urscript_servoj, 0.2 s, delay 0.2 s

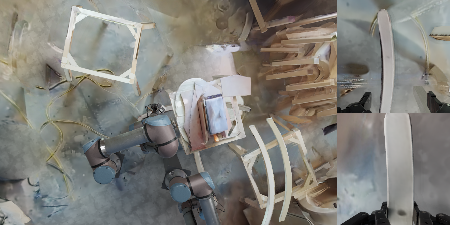R joints -57 0 109 -190 -69 -192, -181 -612 55, 32 -22 -92, -63 68 -38, 41. L joints 38 -19 131 -214 -88 7, 364 -14 221, 16 -16 -97, 84 54 4, 88. Camera 612 158 2325, -11 -12 -99, 27 -96 8
servoj([-1.0026, -0.0033, 1.8940, -3.3154, -1.2107, -3.3452]) # right
rq_move(135) # right
servoj([0.6674, -0.3252, 2.2784, -3.7403, -1.5429, 0.1135]) # left
rq_move(0) # left

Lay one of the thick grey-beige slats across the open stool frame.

servoj([-1.0031, -0.0010, 1.9003, -3.3251, -1.2106, -3.3457]) # right
rq_move(251) # right
servoj([0.6493, -0.2646, 2.2232, -3.7456, -1.5406, 0.1104]) # left
